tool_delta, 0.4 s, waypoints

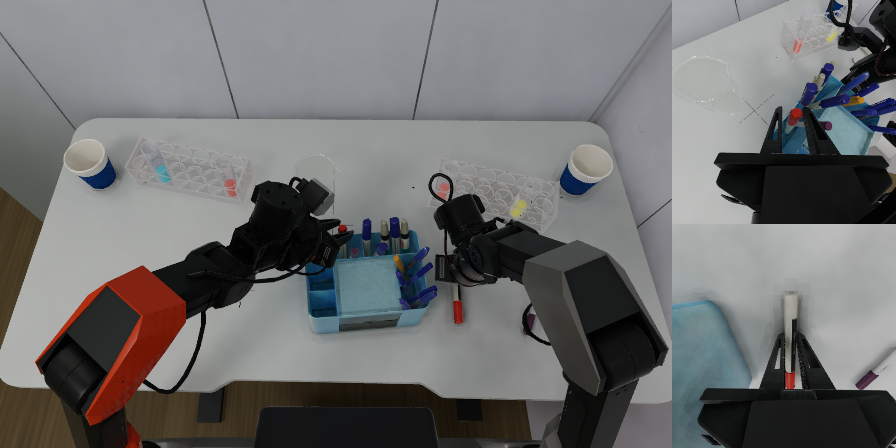R 213 838 315, 1 97 23, 100 0 -6, 13. L 1 725 355, 67 53 52, 68 -17 -71, 26. Camera 853, -1 89 45, 100 1 0

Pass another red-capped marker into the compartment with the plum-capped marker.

R504495438523490519487 L500500500500499500501
